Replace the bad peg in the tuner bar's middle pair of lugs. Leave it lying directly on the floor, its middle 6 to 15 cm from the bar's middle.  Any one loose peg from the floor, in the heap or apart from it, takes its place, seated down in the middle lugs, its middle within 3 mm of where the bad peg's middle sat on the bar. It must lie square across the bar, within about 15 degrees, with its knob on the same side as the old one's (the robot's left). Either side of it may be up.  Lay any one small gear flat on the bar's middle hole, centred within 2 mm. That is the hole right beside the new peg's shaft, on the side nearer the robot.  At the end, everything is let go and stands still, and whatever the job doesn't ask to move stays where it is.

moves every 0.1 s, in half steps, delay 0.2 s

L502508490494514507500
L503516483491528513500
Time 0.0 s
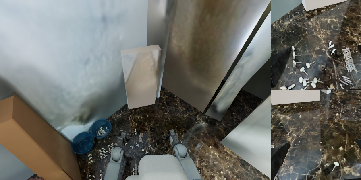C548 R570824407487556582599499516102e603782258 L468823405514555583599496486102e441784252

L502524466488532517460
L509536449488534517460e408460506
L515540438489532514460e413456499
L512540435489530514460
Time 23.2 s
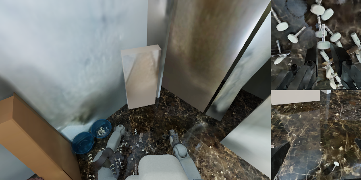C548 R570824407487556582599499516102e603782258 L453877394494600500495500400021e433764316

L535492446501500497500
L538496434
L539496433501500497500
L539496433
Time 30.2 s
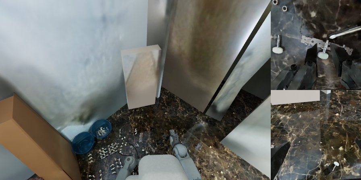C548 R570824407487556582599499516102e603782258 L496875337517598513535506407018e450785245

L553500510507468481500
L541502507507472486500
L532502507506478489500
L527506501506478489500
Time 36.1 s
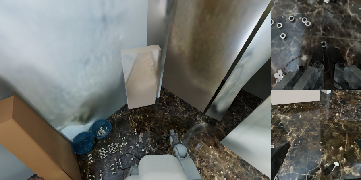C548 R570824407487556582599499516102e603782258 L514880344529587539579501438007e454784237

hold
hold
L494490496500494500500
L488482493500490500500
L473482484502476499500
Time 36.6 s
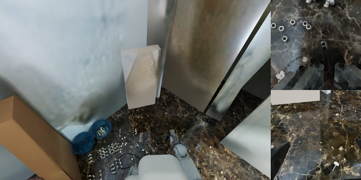C548 R570824407487556582599499516102e603782258 L514879345529587539579501439007e454783236

L459486479502464499500
L449494466499458498500e522474439
L443496467499458498500e510474447
L442498470500464500500
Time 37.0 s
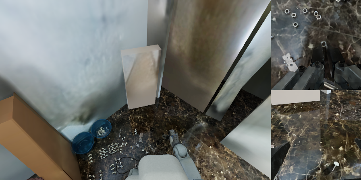C548 R570824407487556582599499516102e603782258 L506876341520587545591500459007e460780226

L454500473500468500500
L461500478500474500500e503484474
L467504482500474500500e495490485
L473506489501476502500
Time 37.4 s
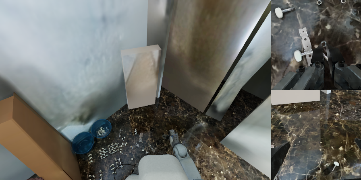C548 R570824407487556582599499516102e603782258 L496876336510587548598500479007e464776219

L485506487499478498500
L488506488499484498500e496498495
L488510493500490500500e474502506
L492514497501494502500
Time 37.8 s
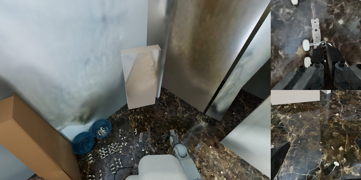C548 R570824407487556582599499516102e603782258 L491877334502587549600500495007e465774216

L496514497500492500500
L498512496500494500500e476506511
L497510499e459508517
L499508503
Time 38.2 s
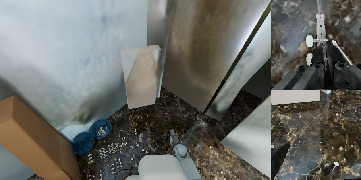C548 R570824407487556582599499516102e603782258 L490879333499587549600500501007e463774217

L504504503
Le490502507
Le489502505
hold
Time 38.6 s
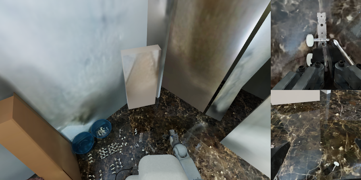C548 R570824407487556582599499516102e603782258 L489880333499587549600500501007e458775219

hold
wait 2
L500504500
L500506500
L500508500e468506517
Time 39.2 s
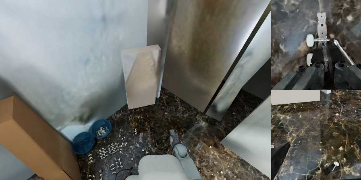C548 R570824407487556582599499516102e603782258 L489880333499587550600501501007e456776220

L500506500e457506522
L497504504
L503504501
L500504500e469504519
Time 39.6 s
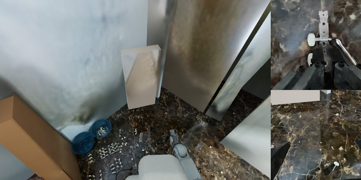C548 R570824407487556582599499516102e603782258 L489882334499587549600501501007e451776222

L500504500e461504525
hold
L504502500
Le484502512
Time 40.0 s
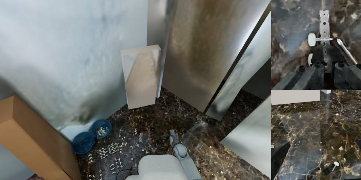C548 R570824407487556582599499516102e603782258 L489882334499587549600501501007e447777225

Le484502512
hold
hold
hold
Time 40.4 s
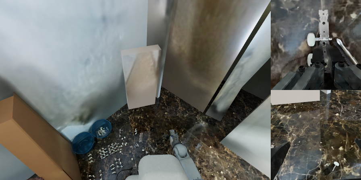C548 R570824407487556582599499516102e603782258 L489883333499587549600501501007e444777226

hold
L501500502500498500514
hold
L501498502500500500496
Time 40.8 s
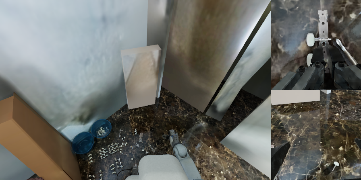C548 R570824407487556582599499516102e603782258 L489883333499587549600501501009e444777226

L498500501500500500491
L500500500500500500494
hold
hold
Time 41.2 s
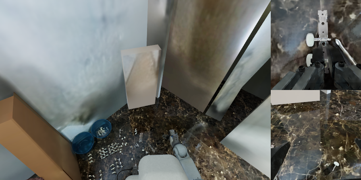C548 R570824407487556582599499516102e603782258 L489883334499587549600501502007e445777226

hold
L500500500500500500507
L500500500500500500507
L500500500500500500505
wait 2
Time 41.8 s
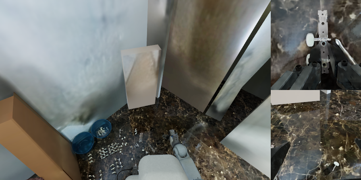C548 R570824407487556582599499516102e603782258 L489883334499587549600501502013e445777226

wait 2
L500496500
L499494498
L499490498
L498486496e468496513
L498478492e461494511
L502470495
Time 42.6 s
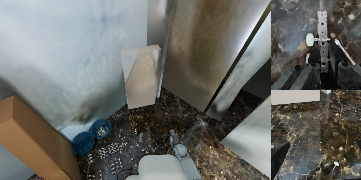C548 R570824407487556582599499516102e603782258 L489882332498587549600500503014e443777226

L508466489499502498519
L503466483499500498519
L500466487500500500514e473488495
L500468487e470488501
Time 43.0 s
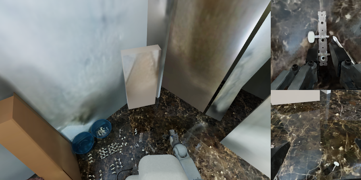C548 R570824407487556582599499516102e603782258 L489877331499587549600501502024e439775226

L502474495
L505482496
L502492495
L501496497
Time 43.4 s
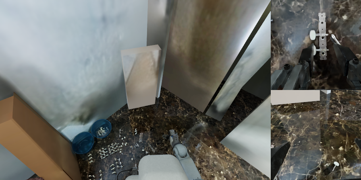C548 R570824407487556582599499516102e603782258 L489871329498587549600501502033e435773225

hold
hold
hold
hold
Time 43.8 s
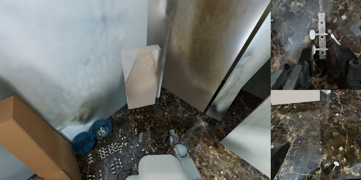C548 R570824407487556582599499516102e603782258 L489871329499587549600501502033e435773225

hold
hold
hold
hold
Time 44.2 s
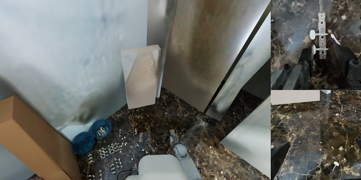C548 R570824407487556582599499516102e603782258 L489871329499587549600501502033e435773225

hold
hold
hold
hold
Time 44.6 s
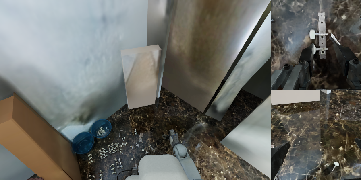C548 R570824407487556582599499516102e603782258 L489871329499587549600501502033e435773225

hold
hold
hold
hold
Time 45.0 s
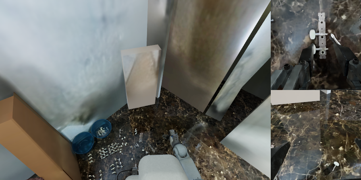C548 R570824407487556582599499516102e603782258 L489871329499587549600501502033e435773225

done
